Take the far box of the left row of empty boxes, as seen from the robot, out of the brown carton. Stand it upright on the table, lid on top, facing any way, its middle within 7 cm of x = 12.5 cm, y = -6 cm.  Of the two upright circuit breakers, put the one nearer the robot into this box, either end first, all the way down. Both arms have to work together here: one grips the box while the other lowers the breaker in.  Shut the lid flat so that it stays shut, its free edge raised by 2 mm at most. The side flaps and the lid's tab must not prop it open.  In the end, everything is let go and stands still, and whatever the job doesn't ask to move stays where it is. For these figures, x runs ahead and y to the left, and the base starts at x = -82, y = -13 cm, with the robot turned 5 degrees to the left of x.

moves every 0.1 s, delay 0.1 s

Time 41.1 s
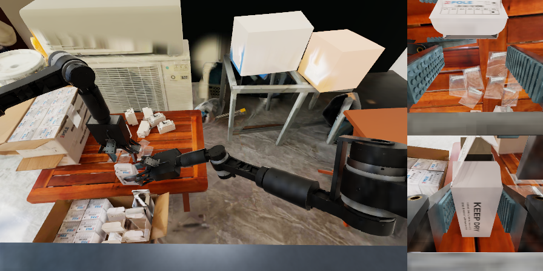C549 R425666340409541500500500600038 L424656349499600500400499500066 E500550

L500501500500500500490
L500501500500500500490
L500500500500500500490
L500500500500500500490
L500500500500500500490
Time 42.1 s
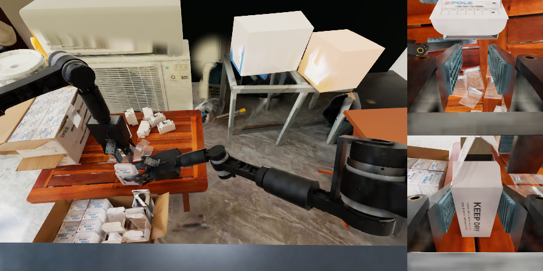C549 R425666340409541500500500600038 L424656349499600500400499500029 E500550

L500501500500500500495
L500500500500500500490
L500500500500500500490
L500501500500500500495
L500501500500500500496
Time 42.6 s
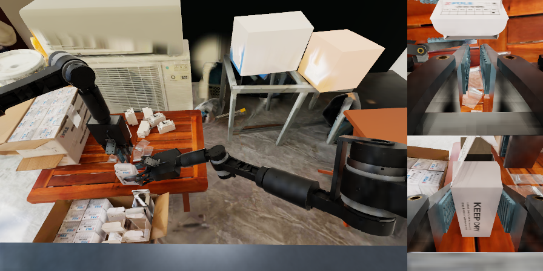C549 R425666340409541500500500600038 L424656349499600500400499500009 E500550

hold
hold
hold
hold
hold
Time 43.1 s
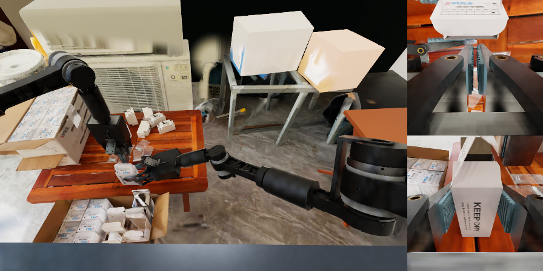C549 R425666340409541500500500600038 L424656349499600500400499500003 E500550

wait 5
L500500495
L500500490
L501495489
L500490490
L499489489
L499490489
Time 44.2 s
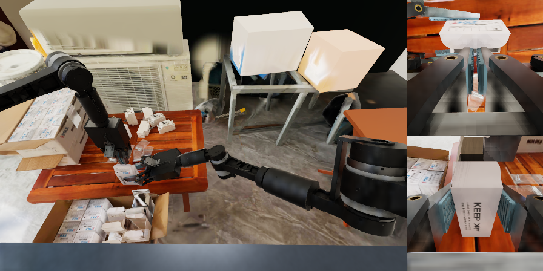C549 R425666340409541500500500600038 L425654344499600500400499501003 E500550

L500493488
L500495487
L499497492
L499500491
L500502488
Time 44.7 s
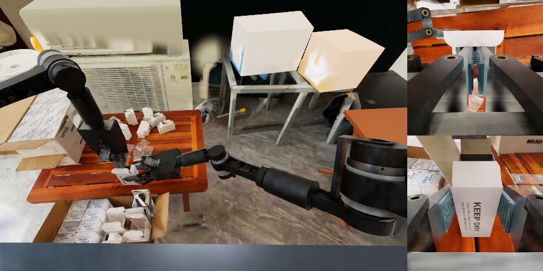C549 R425666340409541500500500600038 L425651339499600500400499501003 E500550

L500502492
L500503493
L500505492
L499506492
L499504495
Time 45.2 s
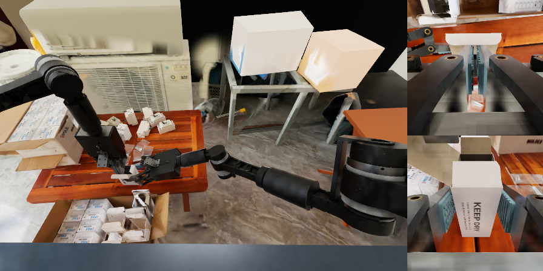C549 R425666340409541500500500600038 L425652334499600500400499501003 E500550

L500502501
L500501506
L500501507
L500501506
L500501505
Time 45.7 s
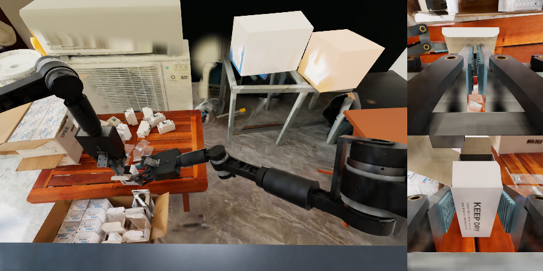C549 R425666340409541500500500600038 L424653335499600500400499500003 E500550

L500502505
L500502505
L500501504
L500501504
L500501504
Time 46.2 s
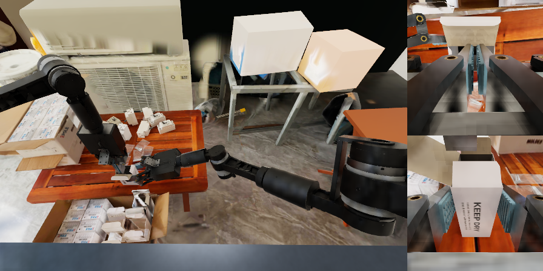C549 R425666340409541500500500600038 L424653338499600500400499500003 E500550

L500501503
L500501502
L500500502
L500501502
L500502501
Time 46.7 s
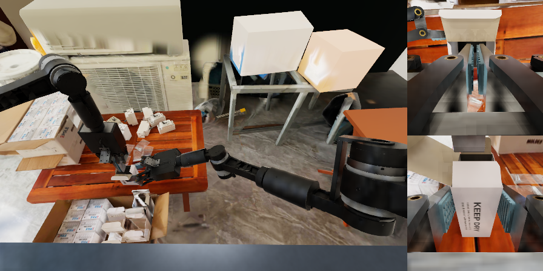C549 R425666340409541500500500600038 L424654339499600500400499500003 E500550

L500502501
L500502502
L500502502
L500503501
L500503501
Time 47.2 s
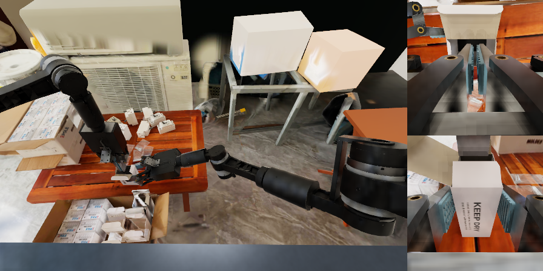C549 R425666340409541500500500600038 L425654340499600500400499500003 E500550

L500502502
L500502502
hold
hold
hold
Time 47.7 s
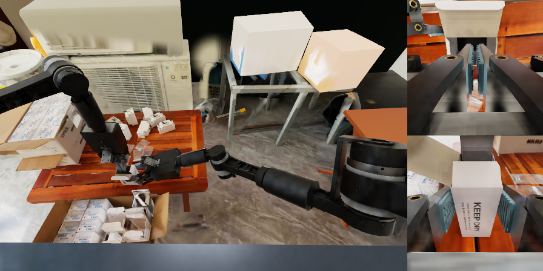C549 R425666340409541500500500600038 L425655341499600500400499500003 E500550

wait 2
L500501500500500500540
L500501500500500500540
L500500500500500500531
L500500500500500500512
hold
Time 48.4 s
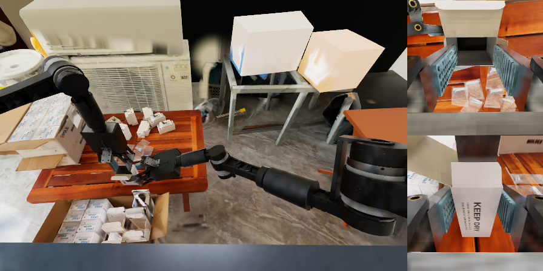C549 R425666340409541500500500600038 L425655341499600500400499500042 E500550

hold
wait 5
L500488501
L500475502
L500470503
L500471503
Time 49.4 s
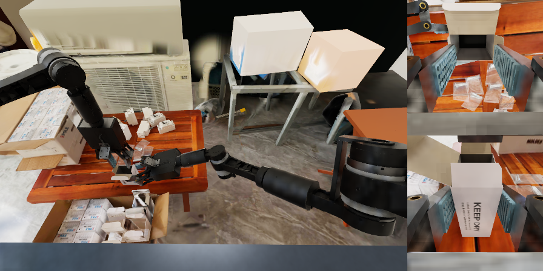C549 R425666340409541500500500600038 L425649341499600500400499500042 E500550

L500483502
L500496500
hold
hold
L500501505
L500502518502501498500
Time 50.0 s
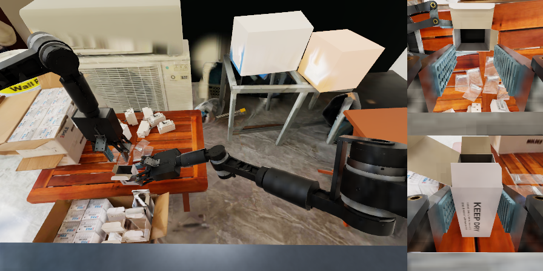C549 R425666340409541500500500600038 L425643343499600501400499500042 E500550

L498504535504503497500
L494506549505505496500
L491508558506506497500
L486509564507505498500
L482509565508505499500
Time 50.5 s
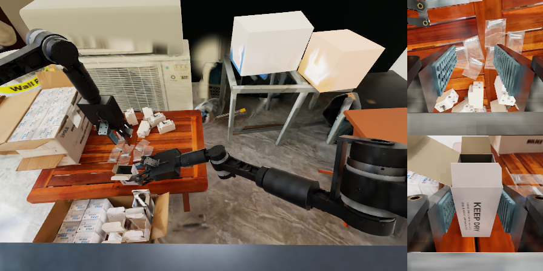C549 R425666340409541500500500600038 L421645365505600508400504509042 E500550

L477509562509505500500
L474509555508505501500
L475508545507505502500
L480506533505504502500
L487504519503501501500
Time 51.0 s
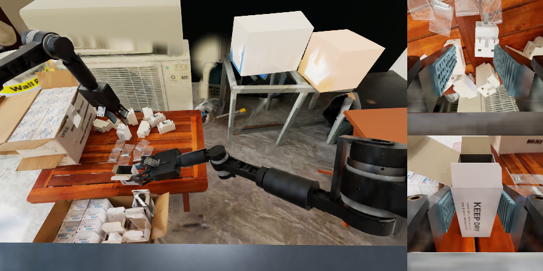C549 R425666340409541500500500600038 L409649394505597522402501520042 E500550

L496502507
hold
hold
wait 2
L500505499500501500511
L499509498500501500511
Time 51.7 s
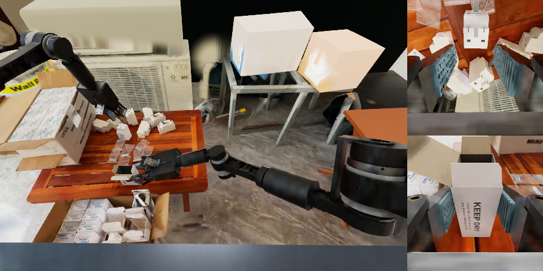C549 R425666340409541500500500600038 L407650397505597524402500520044 E500550

L499510498500501500509
L499509498
L499508498
L499507499
L499507499
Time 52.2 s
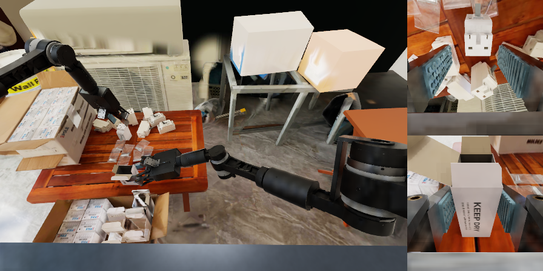C549 R425666340409541500500500600038 L407655396505597524402500522052 E500550

L499504499
L500504500
L500505500
L500505500
L500504500
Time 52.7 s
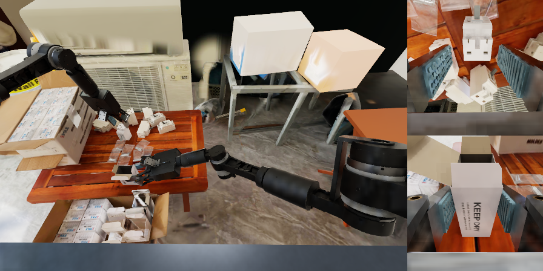C549 R425666340409541500500500600038 L407657396505597524402500522052 E500550

L500504500
L500504500
L500504500
L500503500
L500503500
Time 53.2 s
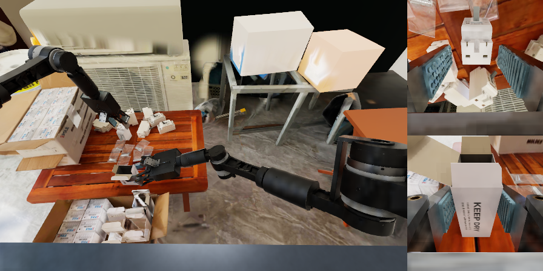C549 R425666340409541500500500600038 L407659396505597524402500522052 E500550

L499503500
L499503500
L500502500
L500503500
L500503500
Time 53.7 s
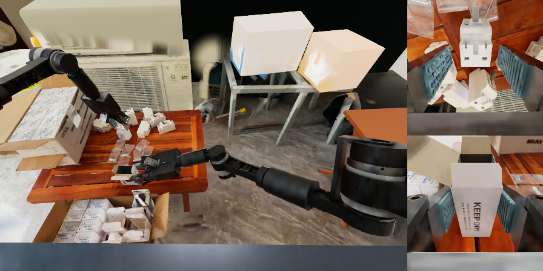C549 R425666340409541500500500600038 L406660396505597524402500521052 E500550

L500503500
L500503500
L500503500
hold
hold
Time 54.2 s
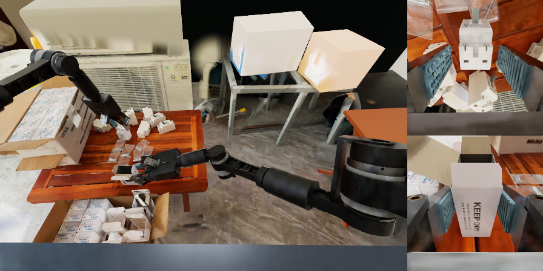C549 R425666340409541500500500600038 L406661396505597524402500521052 E500550

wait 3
L500501500500501500495
L500501500500501500495
L500500500500500500495
L500500500500500500492
L500501500500500500492
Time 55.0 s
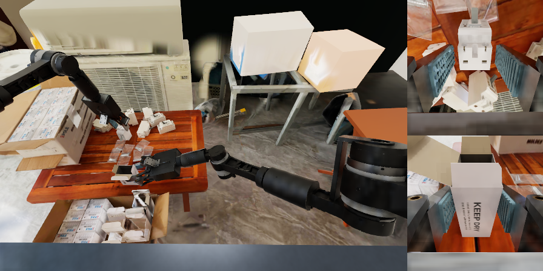C549 R425666340409541500500500600038 L406662396505597524403500522046 E500550

L500500500500499500492
L500500500500500500492
L500500500500500500495
L500500500500500500492
L500501500500500500492
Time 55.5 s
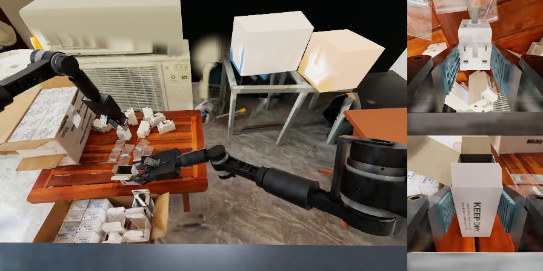C549 R425666340409541500500500600038 L406662396505597524402500522033 E500550

L500501500500500500495
L500500500500500500495
L500500500500500500506
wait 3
L500490500
L500480500
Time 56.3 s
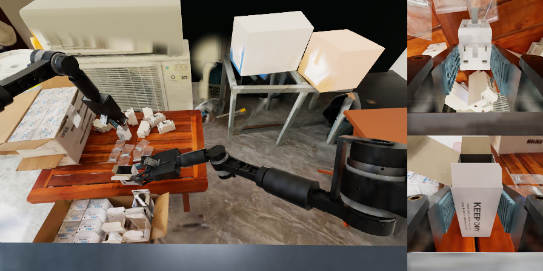C549 R425666340409541500500500600038 L406661396505597524402500522032 E500550

L500470500
L500464500
L500463492
L500464484
L499466478
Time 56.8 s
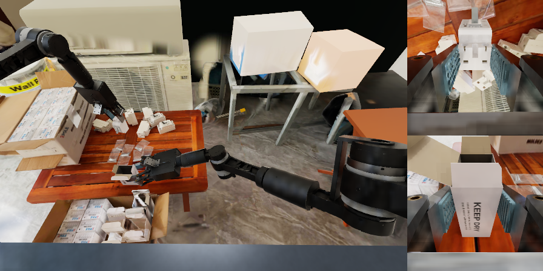C549 R425666340409541500500500600038 L407645393505597524403499523032 E500550

L499467475
L499481485
L499495496
hold
hold
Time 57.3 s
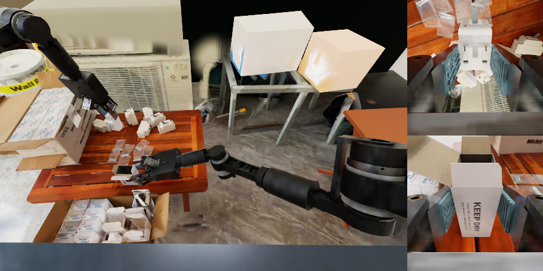C549 R425666340409541500500500600038 L407634386505597524403499523032 E500550

L500500499500501500500
L503500495499505500500
L507501489499510500500
L510501484499515501500
L512501479498519501500
L514501475498522501500
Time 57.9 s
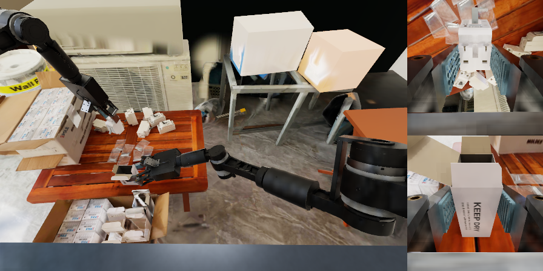C549 R425666340409541500500500600038 L410634381508597521409499540032 E500550

L515501472499525500500
L516501469499527500500
L516501466499528500500
L516500464499529500500
L515499464499528499500
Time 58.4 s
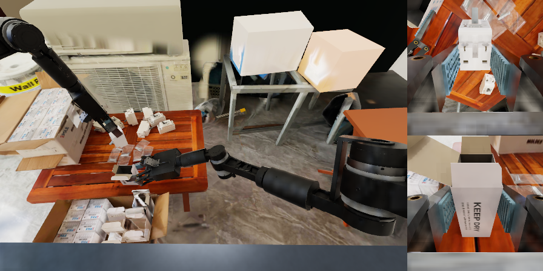C549 R425666340409541500500500600038 L419635364516598513440499580032 E500550

L515499464500527498500
L513499466500525498500
L511499468500523499500
L510499472500521499500
L508499477501517498500
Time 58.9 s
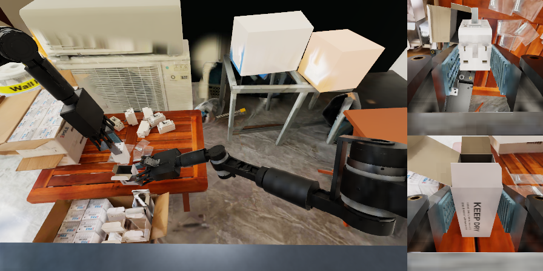C549 R425666340409541500500500600038 L426635346522598503485500599032 E500550

L505500483501512498500
L503500490500506499500
L501500496
hold
hold
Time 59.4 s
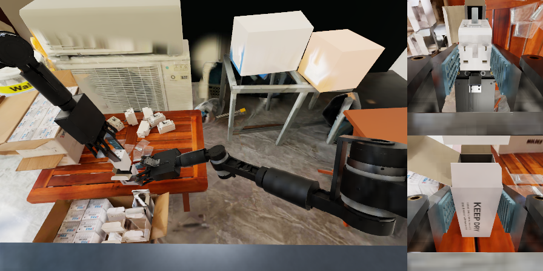C549 R425666340409541500500500600038 L428634340524597500500500600032 E500550

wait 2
L500503500
L500505500
L500505500
L500505500
L500505500
L500504500
L500503500
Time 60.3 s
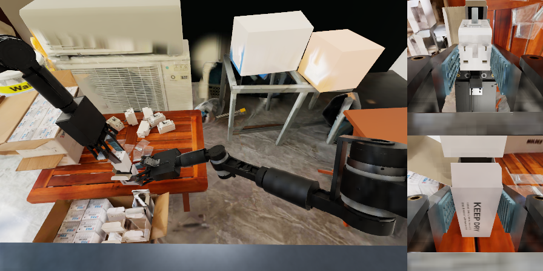C549 R425666340409541500500500600038 L428636340524597500500500600032 E500550

L500503500
L500503500
L500503501
L500503501
L501503500
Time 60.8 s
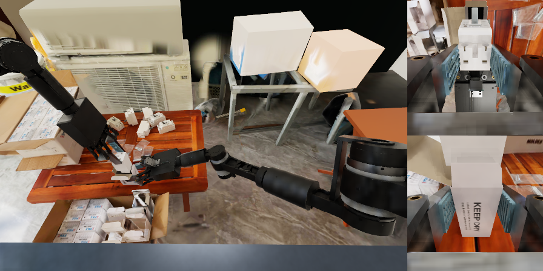C549 R425666340409541500500500600038 L428638340524597500500500600032 E500550

L500503500
L500503500
L500503500
L500503500
L500503500
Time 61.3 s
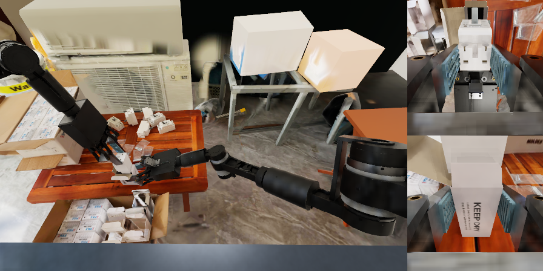C549 R425666340409541500500500600038 L428639340524597500500500600032 E500550

L500503500
L500502500
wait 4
L500501501
L500501502
hold
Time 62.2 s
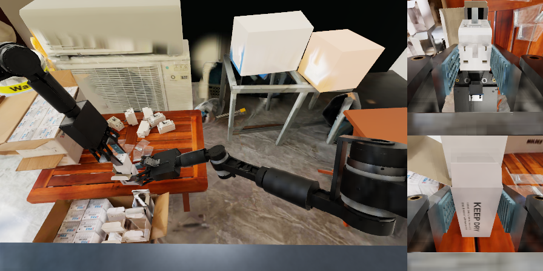C549 R425666340409541500500500600038 L428640340524597500500500600032 E500550

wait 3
L500501500
L500502500
L500503500
hold
L500502500
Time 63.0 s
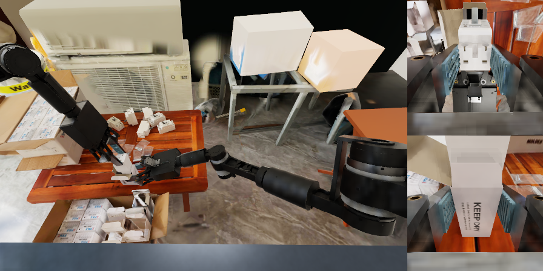C549 R425666340409541500500500600038 L427640340524597500499500600032 E500550

L500502500
L500503500
hold
hold
L500502500
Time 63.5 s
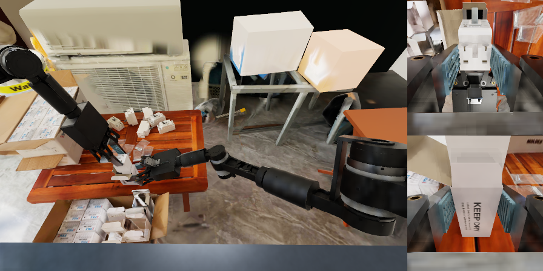C549 R425666340409541500500500600038 L427641340524597500499500600032 E500550

L500503500
hold
hold
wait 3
L503504500
L506507500
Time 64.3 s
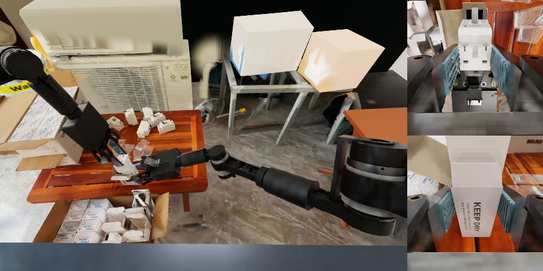C549 R425666340409541500500500600038 L427642341524597500499500600032 E500550

L504510499
L501511500
L500510500
L500509500
L500508500
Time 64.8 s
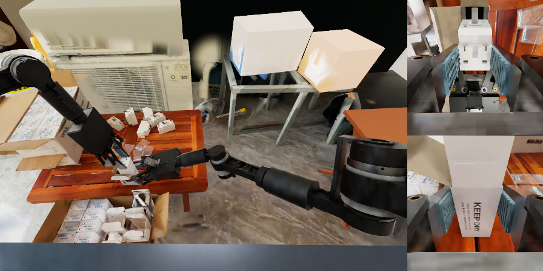C549 R425666340409541500500500600038 L429647341524597500499500600032 E500550

L500507500
L500506500
L500506500
L500506499
L500505500
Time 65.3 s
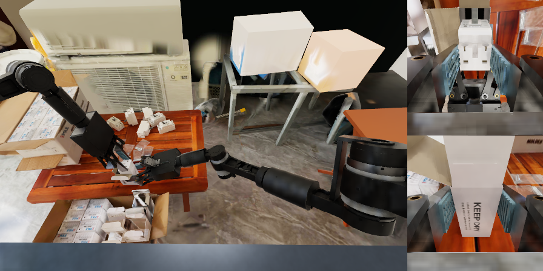C549 R425666340409541500500500600038 L429650341524597500499500600032 E500550

L500504500
L500504500
L500504500
L500504500
L500504500
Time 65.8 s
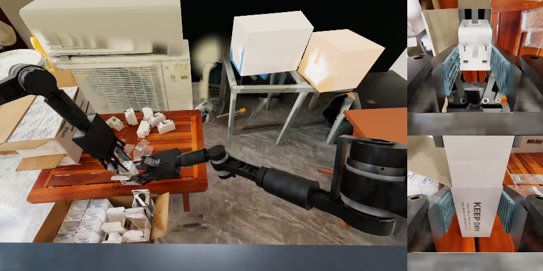C549 R425666340409541500500500600038 L429652340524597500499500600032 E500550

L500503500
L500503500
L500503500
L500503500
L500503500
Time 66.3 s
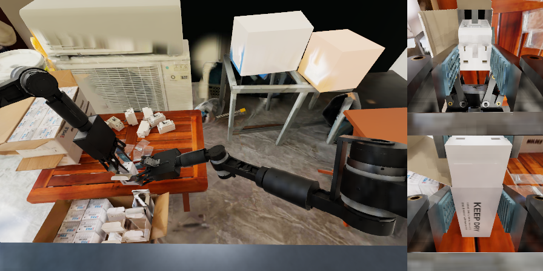C549 R425666340409541500500500600038 L429654341524597500499500600032 E500550

L500502500
L500502500
L500503500
L500503500
L500503500
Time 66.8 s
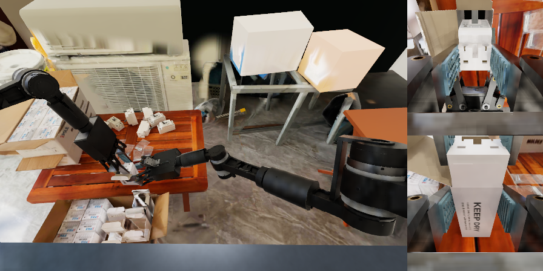C549 R425666340409541500500500600038 L429655341524597500499500600032 E500550

hold
hold
hold
hold
L500500500500500500514
L500500499500500500508
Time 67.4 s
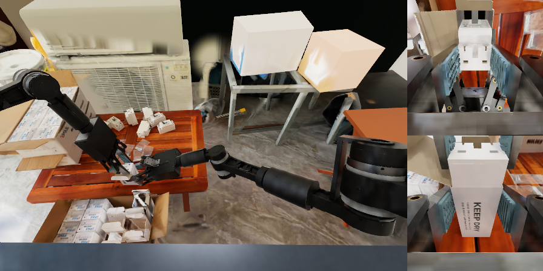C549 R425666340409541500500500600038 L429655341524597500499500600033 E500550

L500500500500500500506
hold
hold
hold
hold
